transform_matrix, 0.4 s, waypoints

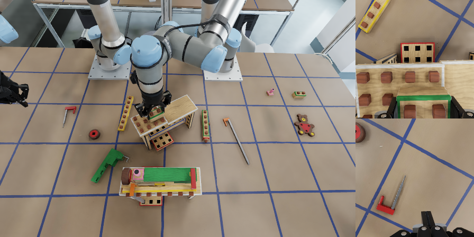R 457 -587 207, 0 0 -100, 50 -87 0, 0. L 509 -37 221, 1 0 -100, -51 86 0, 64. Camera 869 24 809, -50 5 -87, 2 100 4
right matrix: 0.866 0.501 -0.001 0.457 0.501 -0.866 -0.002 -0.587 -0.002 0.002 -1.000 0.207; gripper: 0.000
left matrix: -0.862 -0.507 0.006 0.509 -0.507 0.862 0.002 -0.037 -0.006 -0.001 -1.000 0.221; gripper: 0.064

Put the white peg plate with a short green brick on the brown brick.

right matrix: 0.866 0.500 -0.001 0.457 0.500 -0.866 -0.002 -0.587 -0.002 0.001 -1.000 0.207
left matrix: -0.862 -0.507 0.005 0.509 -0.507 0.862 0.003 -0.037 -0.006 0.000 -1.000 0.216; gripper: 0.023
